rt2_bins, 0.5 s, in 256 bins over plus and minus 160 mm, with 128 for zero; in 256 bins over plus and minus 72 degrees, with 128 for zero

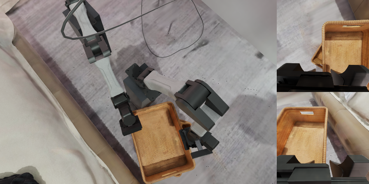R 183 366 238, 25 65 -71, 93 -36 0, 55. L -20 585 282, 14 25 -96, 89 -45 1, 55. Camera 172 411 1252, -15 -17 -97, -75 66 0

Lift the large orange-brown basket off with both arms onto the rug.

0 127 128 109 129 128 128 66 128 125 96 127 128 128 66
